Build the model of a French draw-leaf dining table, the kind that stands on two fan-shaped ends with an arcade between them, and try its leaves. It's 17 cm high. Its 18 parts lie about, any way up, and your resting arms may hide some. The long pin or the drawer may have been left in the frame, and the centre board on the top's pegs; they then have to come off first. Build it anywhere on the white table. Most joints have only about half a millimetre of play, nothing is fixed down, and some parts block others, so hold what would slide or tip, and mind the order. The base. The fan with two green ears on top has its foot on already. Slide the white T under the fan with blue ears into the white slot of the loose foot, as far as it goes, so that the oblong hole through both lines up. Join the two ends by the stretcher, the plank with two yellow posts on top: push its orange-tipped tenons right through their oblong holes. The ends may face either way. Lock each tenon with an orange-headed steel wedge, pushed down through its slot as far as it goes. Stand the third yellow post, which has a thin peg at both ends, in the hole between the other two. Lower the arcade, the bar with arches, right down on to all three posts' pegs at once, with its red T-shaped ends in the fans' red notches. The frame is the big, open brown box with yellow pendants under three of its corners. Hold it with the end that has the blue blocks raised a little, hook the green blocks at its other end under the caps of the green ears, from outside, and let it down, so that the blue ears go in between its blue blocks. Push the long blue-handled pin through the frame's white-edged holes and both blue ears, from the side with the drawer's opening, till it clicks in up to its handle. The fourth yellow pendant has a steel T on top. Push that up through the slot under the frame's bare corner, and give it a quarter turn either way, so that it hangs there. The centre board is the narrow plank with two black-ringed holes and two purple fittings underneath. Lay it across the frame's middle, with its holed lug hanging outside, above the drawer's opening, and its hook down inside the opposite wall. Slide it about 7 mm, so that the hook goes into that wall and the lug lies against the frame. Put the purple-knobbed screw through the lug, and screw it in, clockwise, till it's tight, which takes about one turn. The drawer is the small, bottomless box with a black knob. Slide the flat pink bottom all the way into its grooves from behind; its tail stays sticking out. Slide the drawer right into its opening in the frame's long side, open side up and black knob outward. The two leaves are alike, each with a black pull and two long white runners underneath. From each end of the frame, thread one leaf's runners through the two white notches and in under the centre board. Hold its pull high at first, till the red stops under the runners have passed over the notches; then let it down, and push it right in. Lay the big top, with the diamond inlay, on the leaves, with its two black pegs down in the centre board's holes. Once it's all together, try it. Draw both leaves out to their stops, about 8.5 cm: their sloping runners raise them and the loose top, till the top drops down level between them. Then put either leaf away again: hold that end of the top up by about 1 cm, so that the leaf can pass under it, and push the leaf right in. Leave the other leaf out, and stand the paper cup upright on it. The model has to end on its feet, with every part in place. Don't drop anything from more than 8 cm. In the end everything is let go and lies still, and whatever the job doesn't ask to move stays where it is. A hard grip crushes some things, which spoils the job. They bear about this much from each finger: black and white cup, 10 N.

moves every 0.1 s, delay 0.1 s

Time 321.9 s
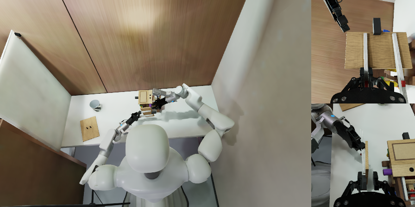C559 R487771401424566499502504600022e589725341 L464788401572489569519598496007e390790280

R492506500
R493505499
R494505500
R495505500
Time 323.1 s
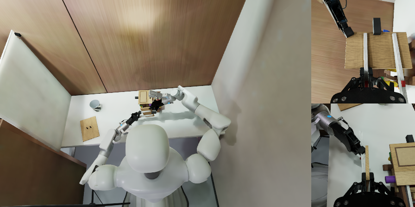C559 R481776401425566500503503600007e586727343 L464788401572489569519598496007e390790280

R500500500500500500494
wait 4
L500500501500500500517
L500500500500500500517
L500500500499500500514
hold
hold
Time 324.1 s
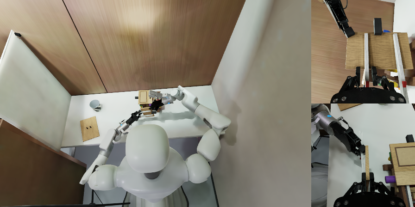C559 R481776401425566500503503600007e586727344 L464788401572489569520598496022e390790280

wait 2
L499501499
L497500497
L489502490
L484502486
L485503486
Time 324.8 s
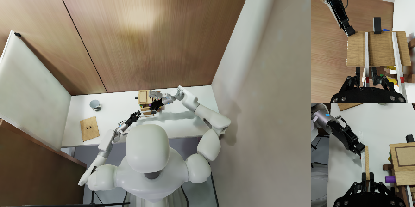C559 R481776401425566500503503600007e586727344 L461788398572489569519598495023e388789277

L492502491
L493502493
L492500492
L492501493
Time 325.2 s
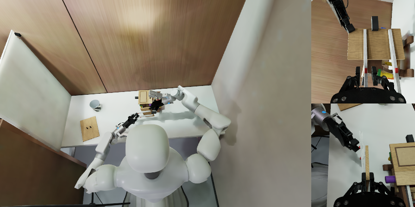C559 R481776401425566500503503600007e586727344 L457789395572489569519598495023e385787273

L494501493
L495500494
L495500494
L495500495
